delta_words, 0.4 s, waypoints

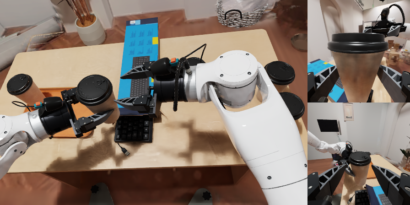R -126 412 294, -97 19 14, 15 1 99, 68. L -196 479 315, 88 14 46, 46 1 -89, 75. Camera 703, -11 84 52, 99 13 0

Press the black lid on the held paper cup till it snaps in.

R left 17 up 24 away 5 tipnear 1 cw 10 tipright 7 close 66 L left 12 down 6 away 7 ccw 17 close 10
